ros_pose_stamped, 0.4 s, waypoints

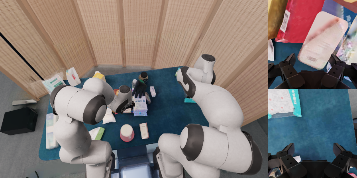R 374 -391 284, -1 0 -100, -99 17 0, 85. L 350 48 53, 0 0 -100, 41 -91 0, 76. Camera -126 16 1117, 54 -3 -84, -5 -100 0
right_pose: {position: {x: 0.3740, y: -0.3914, z: 0.2844}, orientation: {x: 0.643, y: -0.766, z: 0.000, w: 0.003}}
right_gripper: {position: 0.0849}
left_pose: {position: {x: 0.3495, y: 0.0481, z: 0.0532}, orientation: {x: -0.978, y: -0.211, z: 0.001, w: 0.000}}
left_gripper: {position: 0.0755}

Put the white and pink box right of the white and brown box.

right_pose: {position: {x: 0.3741, y: -0.3914, z: 0.2844}, orientation: {x: 0.643, y: -0.766, z: 0.001, w: 0.003}}
right_gripper: {position: 0.0850}
left_pose: {position: {x: 0.3422, y: 0.0473, z: 0.0833}, orientation: {x: -0.978, y: -0.211, z: 0.001, w: 0.000}}
left_gripper: {position: 0.0356}
